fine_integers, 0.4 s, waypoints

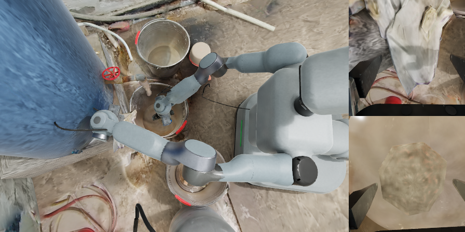R 524 -81 51, 5 -2 -100, 91 42 4, 101. L 688 126 465, 6 0 -100, -100 8 -6, 89. Camera 408 255 1516, 3 -24 -97, -99 -11 0
52431,-8111,5078,16676,26014,185,10058,68794,12587,46485,-21019,22739,-667,8883

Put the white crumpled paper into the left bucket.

52428,-8091,5084,16669,26014,205,10110,68850,12406,44012,-20923,22876,-505,8818
